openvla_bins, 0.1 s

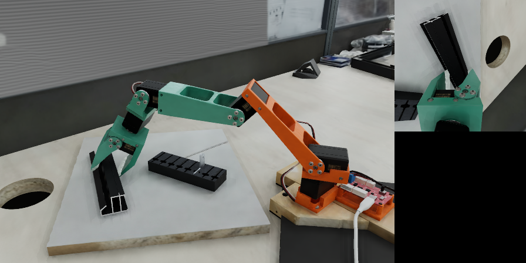R -130 45 517, -46 73 51, -89 -42 -20, 26. Camera 298, -1 -91 -42

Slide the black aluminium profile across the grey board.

128 128 128 128 128 128 0
